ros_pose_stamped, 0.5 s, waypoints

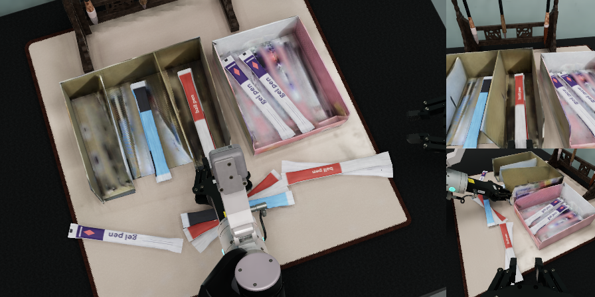R 424 -313 122, 33 82 -47, 93 -38 0, 28. L 482 -24 29, 87 0 -49, 0 -100 0, 17. Camera 179 49 1000, 31 -9 -95, -28 -96 0
right_pose: {position: {x: 0.4237, y: -0.3130, z: 0.1222}, orientation: {x: -0.711, y: -0.479, z: -0.428, w: 0.286}}
right_gripper: {position: 0.0276}
left_pose: {position: {x: 0.4824, y: -0.0237, z: 0.0293}, orientation: {x: 0.864, y: 0.002, z: 0.504, w: 0.001}}
left_gripper: {position: 0.0171}

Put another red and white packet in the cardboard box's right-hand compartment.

right_pose: {position: {x: 0.4240, y: -0.3141, z: 0.1216}, orientation: {x: -0.711, y: -0.479, z: -0.428, w: 0.286}}
right_gripper: {position: 0.0281}
left_pose: {position: {x: 0.4836, y: -0.0235, z: 0.0293}, orientation: {x: 0.864, y: 0.002, z: 0.503, w: 0.001}}
left_gripper: {position: 0.0276}
